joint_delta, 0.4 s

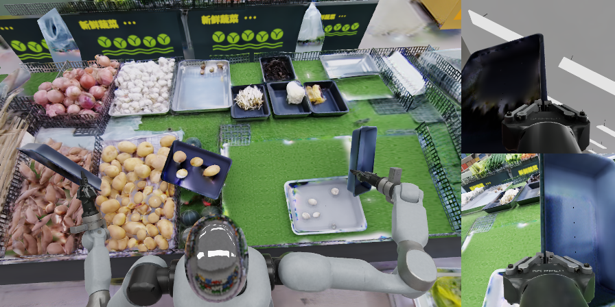R joints 40 -5 -93 68 82 -25 -44, 474 -643 191, 73 29 -61, 12 -95 -30, 5. L joints 94 -52 -56 -87 -90 -29 40, 463 590 336, 80 12 58, -19 -88 44, 5. Camera -128 -30 1363, 53 -2 -85, -6 -100 -1

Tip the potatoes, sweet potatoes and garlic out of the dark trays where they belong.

R433614436399465543589495 L475480556447677501453495
